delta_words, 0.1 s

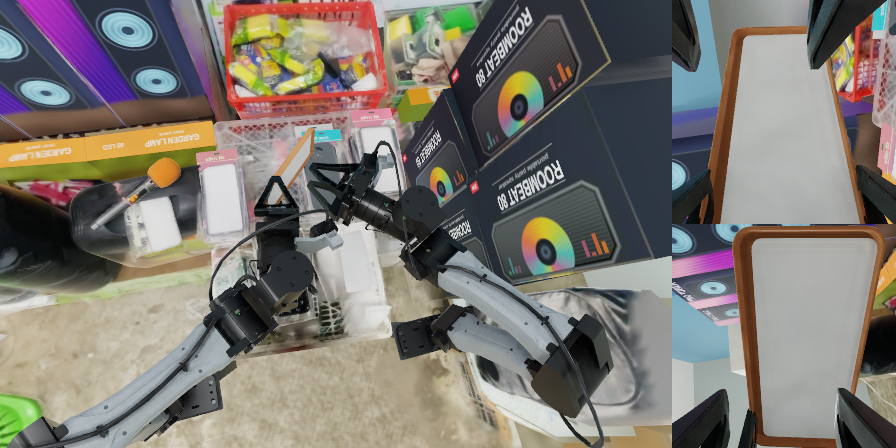R 33 585 246, -88 4 47, -4 99 -16, 55. L -34 591 212, -6 18 98, -1 98 -18, 77. Camera 879, 11 96 27, 99 -11 0

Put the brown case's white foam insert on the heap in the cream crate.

R left 1 down 3 tipnear 1 close 1 L left 2 down 3 near 2 cw 1 tipleft 1 close 10
